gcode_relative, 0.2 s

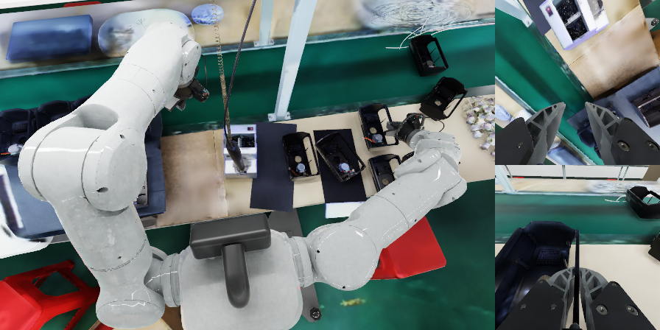R 437 -676 59, 75 -2 -66, -2 -100 0, 6. L 494 102 308, 18 10 -98, -80 60 -8, 33. Camera 36 -24 965, 32 -5 -95, -14 -99 0

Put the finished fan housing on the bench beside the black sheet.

T1 G91 G1 X0.6 Y-0.9 Z2.6 A0.2 B-0.1 C0.1 S0.0
T2 G91 G1 X0.0 Y0.0 Z0.0 A0.0 B0.0 C0.0 S33.4
